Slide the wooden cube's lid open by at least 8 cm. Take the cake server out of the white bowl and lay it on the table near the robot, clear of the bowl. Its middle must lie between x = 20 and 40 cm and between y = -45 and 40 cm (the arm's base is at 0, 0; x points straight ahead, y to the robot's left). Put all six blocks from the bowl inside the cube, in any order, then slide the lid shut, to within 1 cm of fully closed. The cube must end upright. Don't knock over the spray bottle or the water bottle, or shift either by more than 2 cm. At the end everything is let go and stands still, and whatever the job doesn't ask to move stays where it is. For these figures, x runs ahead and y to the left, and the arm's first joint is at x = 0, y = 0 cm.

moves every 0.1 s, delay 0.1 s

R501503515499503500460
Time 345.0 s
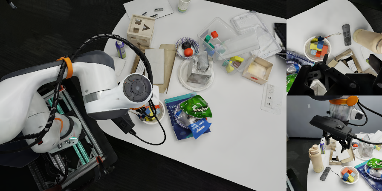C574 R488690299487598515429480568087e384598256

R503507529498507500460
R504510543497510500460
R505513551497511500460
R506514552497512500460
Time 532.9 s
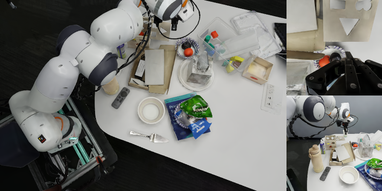C574 R547727414510599508512491599000e458639324

R503508511502503501500
R504506510
R504503508
R504499505
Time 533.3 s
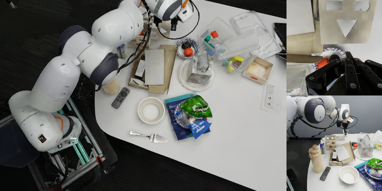C574 R547729416509599509514490599000e458641325

R503497502
R502496499
R500497498
R499499498
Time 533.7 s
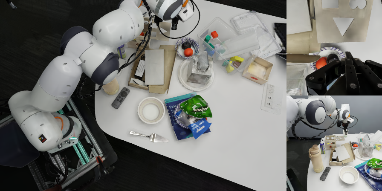C574 R548729417510599510514489598000e459643326

R498500498
R498500498
R498500498
R498500498
R498500498
R498500498
R498500498
R498500498
R499500498
R499499498
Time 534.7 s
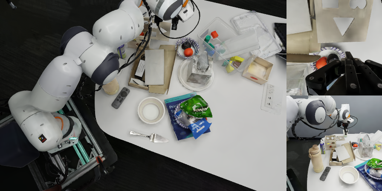C574 R548729417510599509514489598000e459643326

R499499499
R500498499
R500498499
R500498499
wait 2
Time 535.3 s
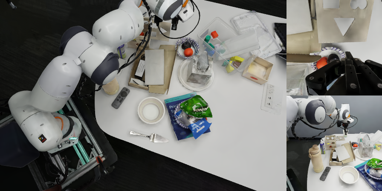C574 R548729416510599509515489598000e459642326

hold
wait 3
R504510500
R508521498
R508529499
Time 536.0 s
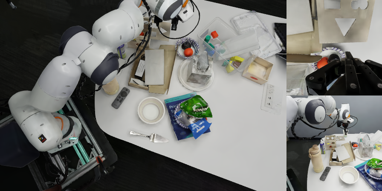C574 R548730416509599509515490598000e459643325

R509535501
R504534504
R499530506
R492519507
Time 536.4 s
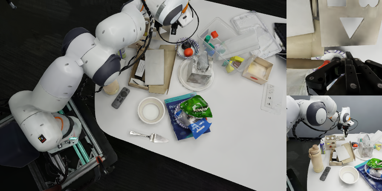C574 R548738414508599509515490598000e460644326

R487510508
R480504509
R473500508
R464497507
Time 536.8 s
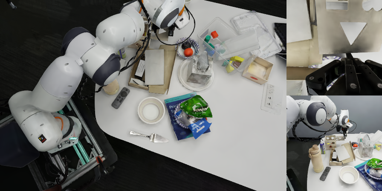C574 R544741416508599510514489598000e459643326

R458497506
R467497503
R469497501
R473497500
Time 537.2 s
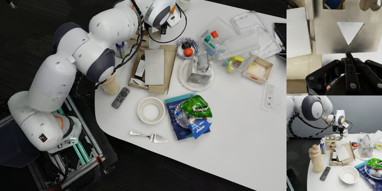C574 R532741419508599510514489598000e455637326

R476498500
R480498501
R483498501
R487498501499501497500
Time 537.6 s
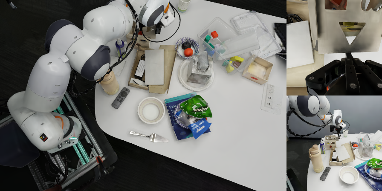C574 R525741419507599510514489598000e452632325

R490499502499501497500
R492499502499501497500
R493498503500501497500
R493498503500500497500
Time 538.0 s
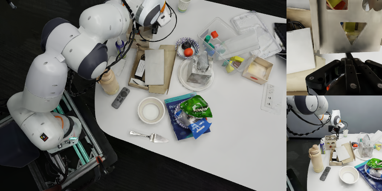C574 R522741419507599510514489598000e450630325

R493498503500500497500
R496498503500500497500
R499498503499501497500
R501498503499501497500
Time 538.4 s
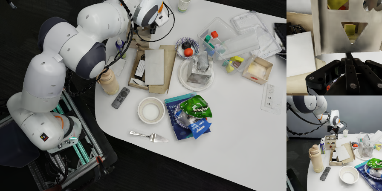C574 R519741419507599510514489598000e449629325

R503498503499501497500
R503498503500501497500
R503498503500500497500
R503498503
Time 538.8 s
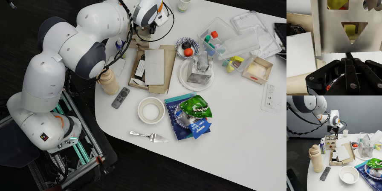C574 R519741420508599510514489598000e449629325

R502499502
R502500501
R502500500
R502500500
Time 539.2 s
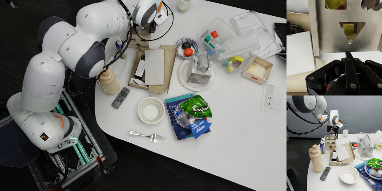C574 R519740420510599510514489598000e449629325

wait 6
R506491500
R512482499
R510463497499500501500
R505448495497500503500
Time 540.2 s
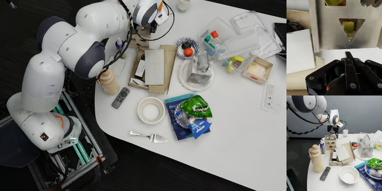C574 R522737420511599511515488598000e448627324

R494439488494499507540
R486436484492499510540
R483445485493499511540
R482456488494499511540
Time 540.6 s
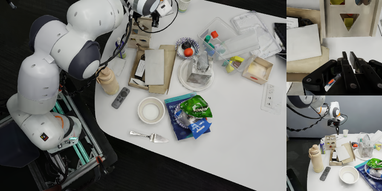C574 R521719415508600503516496599023e446623322

R487474494497498510540
R491489498499498508540
R494498502500498507540
R495502502500498506535
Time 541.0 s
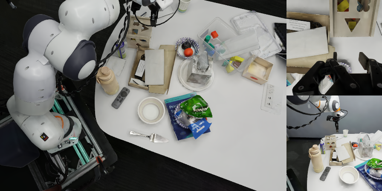C574 R519713413505600500516500599062e444620320

R495501503501498506526
R495501504501498506516
R497501505501499505506
R500501505501499503500
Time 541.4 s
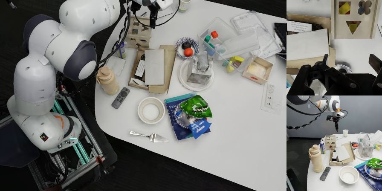C574 R518712413501600500515500599087e445621320

R501502504
R501502503
R500501501
hold
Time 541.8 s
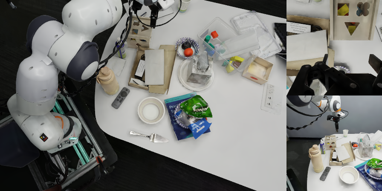C574 R518713414500600500515500599087e446622320

hold
hold
hold
hold
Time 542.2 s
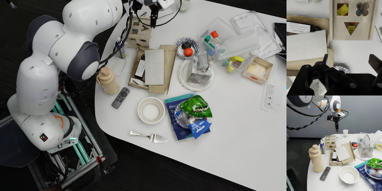C574 R518713414500600501515500599087e446622321

hold
hold
hold
hold
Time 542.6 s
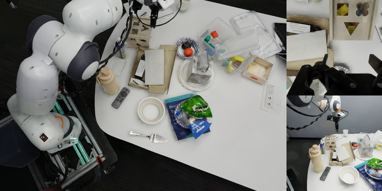C574 R518713414500600501515500599087e446622321

hold
hold
hold
hold
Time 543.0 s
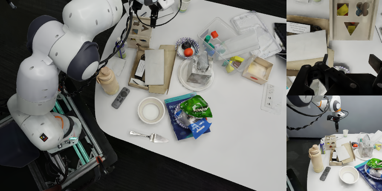C574 R518713414500600501515500599087e446622321

done
